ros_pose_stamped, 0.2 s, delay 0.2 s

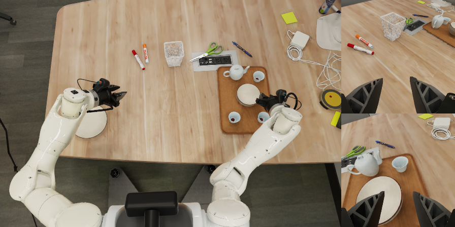R 529 -495 140, 76 -2 -65, -18 -97 -17, 39. L 555 158 193, 49 -60 -63, -70 -70 13, 40. Camera 32 -44 1266, 36 -1 -93, -4 -100 0
right_pose: {position: {x: 0.5290, y: -0.4951, z: 0.1397}, orientation: {x: -0.901, y: 0.118, z: -0.416, w: 0.042}}
right_gripper: {position: 0.0386}
left_pose: {position: {x: 0.5548, y: 0.1581, z: 0.1929}, orientation: {x: 0.845, y: -0.319, z: 0.372, w: 0.215}}
left_gripper: {position: 0.0398}

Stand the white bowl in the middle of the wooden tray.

right_pose: {position: {x: 0.5299, y: -0.4952, z: 0.1429}, orientation: {x: -0.899, y: 0.119, z: -0.420, w: 0.043}}
right_gripper: {position: 0.0396}
left_pose: {position: {x: 0.5549, y: 0.1582, z: 0.1931}, orientation: {x: 0.845, y: -0.319, z: 0.372, w: 0.215}}
left_gripper: {position: 0.0403}
